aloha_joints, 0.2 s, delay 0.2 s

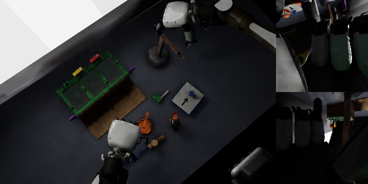R joints -32 -80 120 -78 39 32, 557 -218 62, -30 55 -78, -91 -41 7, 95, tips 25 134 70, 27 12 78, 19 75 5, 35 73 -7, 50 72 -24. L joints 40 -43 49 34 -26 39, 368 139 105, -27 -46 -85, 70 -70 16, 27, tips 39 -104 66, 38 -52 69, 19 -76 8, 34 -74 -5, 46 -74 -24. Camera 274 178 1218, 17 -14 -97, -62 -78 0
[0.704, -0.758, 0.854, 0.592, -0.456, 0.686, 0.28, 0.039, -0.104, 0.066, 0.038, -0.052, 0.069, 0.019, -0.076, 0.008, 0.034, -0.074, -0.005, 0.046, -0.074, -0.024, -0.567, -1.389, 2.091, -1.369, 0.674, 0.552, 1.00, 0.025, 0.134, 0.070, 0.027, 0.012, 0.078, 0.019, 0.075, 0.005, 0.035, 0.073, -0.007, 0.050, 0.072, -0.024]

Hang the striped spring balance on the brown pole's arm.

[0.511, -0.825, 0.767, 0.838, -0.301, 0.727, 0.00, 0.039, -0.104, 0.066, 0.038, -0.051, 0.069, 0.019, -0.076, 0.008, 0.034, -0.074, -0.005, 0.046, -0.074, -0.024, -0.567, -1.389, 2.091, -1.369, 0.674, 0.552, 1.00, 0.025, 0.134, 0.070, 0.027, 0.012, 0.078, 0.019, 0.075, 0.005, 0.035, 0.073, -0.007, 0.050, 0.072, -0.024]
